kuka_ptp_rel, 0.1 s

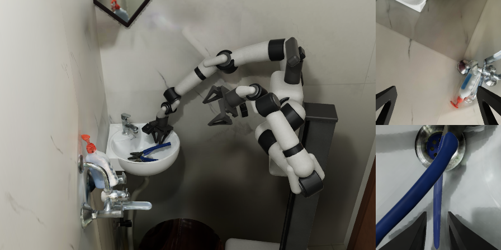R joints -76 4 -113 -37 79 25 -34, 539 -103 -48, 13 21 -97, 85 -53 0, 24. L joints 41 74 126 -139 31 -36 -91, 277 245 363, 79 -2 -62, -30 86 -41, 89. Camera 159 1513 1181, 12 -82 -56, -99 -15 0

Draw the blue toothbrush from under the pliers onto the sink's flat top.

R: PTP_REL {A1 0.60, A2 -0.32, A3 0.04, A4 0.66, A5 -0.22, A6 -0.14, A7 -0.02}
R: GRIP(23.9)
